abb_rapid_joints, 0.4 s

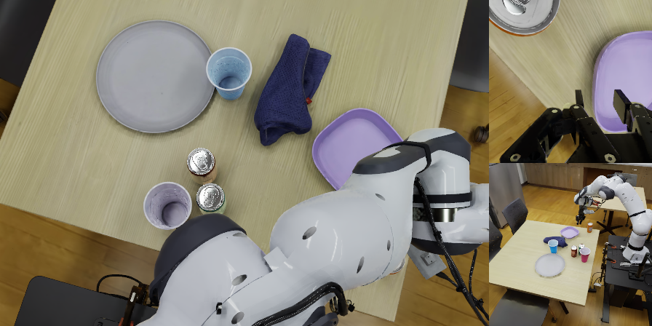R joints -19 45 -25 -99 48 128 -38, 522 -371 93, 17 28 -95, 55 77 32, 41. Camera 260 -123 1222, 22 6 -97, 26 -97 0
MoveAbsJ [-18.7,44.6,-25.2,-99.1,47.6,127.9,-38.1], vmax, fine, tool0;
g_MoveTo 40.6;

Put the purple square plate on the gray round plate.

MoveAbsJ [-19.5,45.6,-24.6,-96.7,48.3,127.6,-37.3], vmax, fine, tool0;
g_MoveTo 40.5;
